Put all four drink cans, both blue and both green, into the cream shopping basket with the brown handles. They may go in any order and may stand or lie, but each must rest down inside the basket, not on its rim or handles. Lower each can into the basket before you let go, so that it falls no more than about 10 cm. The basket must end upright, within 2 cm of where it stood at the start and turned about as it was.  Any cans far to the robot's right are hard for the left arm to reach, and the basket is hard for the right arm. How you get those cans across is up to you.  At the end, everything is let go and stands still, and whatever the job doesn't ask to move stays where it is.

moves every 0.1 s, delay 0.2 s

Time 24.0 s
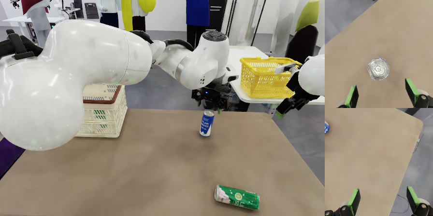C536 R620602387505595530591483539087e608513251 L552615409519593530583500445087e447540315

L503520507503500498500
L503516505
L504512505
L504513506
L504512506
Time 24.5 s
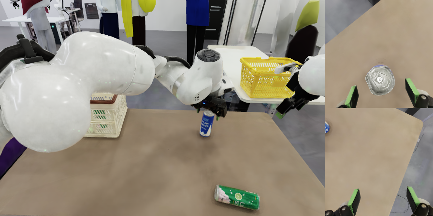C536 R620602387505595530591483539087e608513251 L553625412523591534583500445087e448542316

L504509505
L503505503501500500460
L501503502501500500460
L501501501500500500460
L500500501500499500460
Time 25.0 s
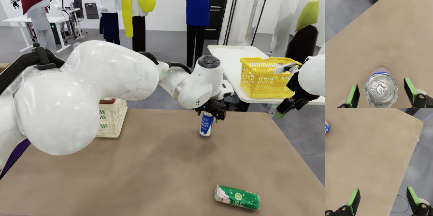C536 R620602387505595530591483539087e608513251 L555630414523591535583500445084e450546318

L500500501500499500460
L500500500500500500460
L500500500500500500460
L498491501500500500460
L495482502
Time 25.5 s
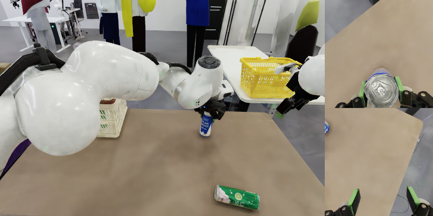C536 R620602387505595530591483539087e608513251 L555630414523591535584500445054e450545318

L479465505
L465455508
L452454510
L450458510
L450464510
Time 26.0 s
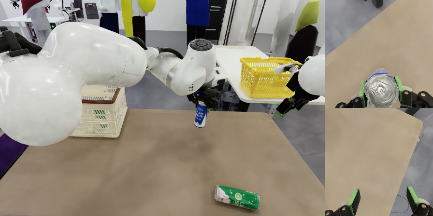C536 R620602387505595530591483539087e608513251 L544615417522591536584501446054e443538315

L449464511
L447465511
L446466511500499499490
L446467512
L446467512
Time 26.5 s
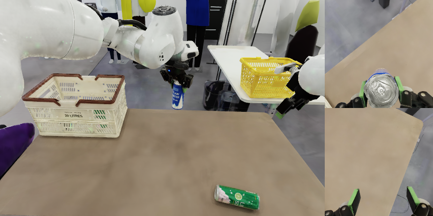C536 R620602387505595530591483539087e608513251 L519597424522591536584501446054e429526310

L446468512
L446469512
L446469512
L446469512499500500490
L446469513
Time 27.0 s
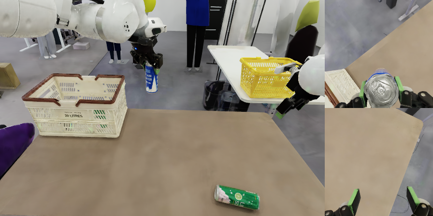C536 R620602387505595530591483539087e608513251 L486579432522591536585500447054e415519303

L446469514
L445473514500500499490
L443477513
L448498512
L454515512
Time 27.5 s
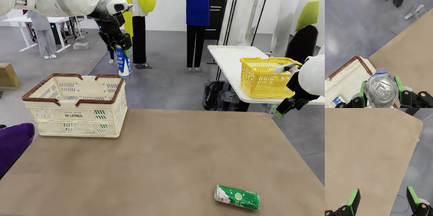C536 R620602387505595530591483539087e608513251 L455564439522591536585500448054e408517301

L473522508
L486516506501500500490
L498505501
hold
L500497501
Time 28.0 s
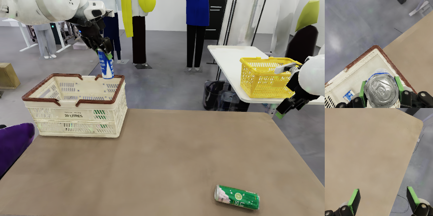C536 R620602387505595530591483539087e608513251 L438570443522591535585500448054e406517301

L500498501
hold
hold
L497506501
L493514502
L489534504
